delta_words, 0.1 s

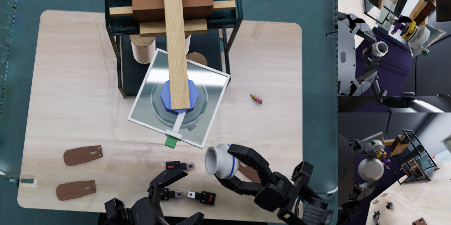R 124 1008 95, -83 -3 56, -32 84 -43, 84. L 71 1004 20, 83 -34 45, 30 -42 -86, 108. Camera 1206, 0 98 20, 100 0 0

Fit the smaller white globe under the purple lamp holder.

R left 13 up 7 near 19 tipnear 4 cw 2 tipleft 10 close 14 L right 0 close 1
